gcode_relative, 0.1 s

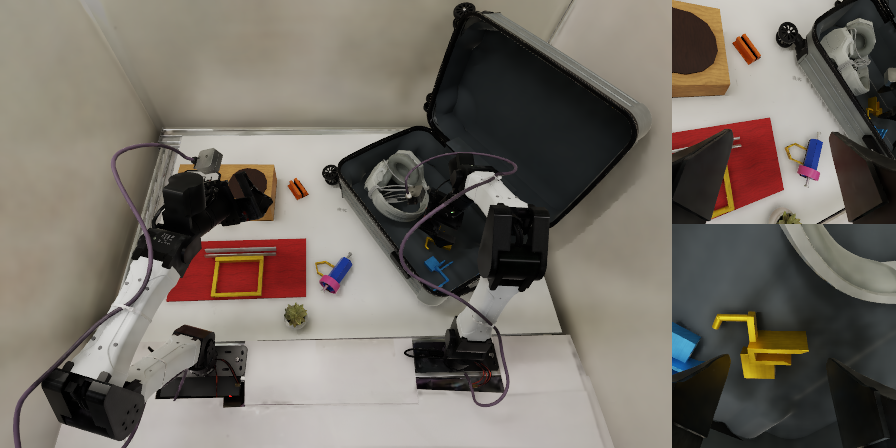R 334 -317 57, 9 24 -97, 93 -36 -1, 87. L 295 177 264, 82 -40 -42, -17 -86 48, 86. Camera -180 5 950, 52 -2 -86, -2 -100 2

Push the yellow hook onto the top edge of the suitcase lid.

T1 G91 G1 X0.5 Y0.5 Z-2.5 A0.0 B-0.2 C0.0 S86.6
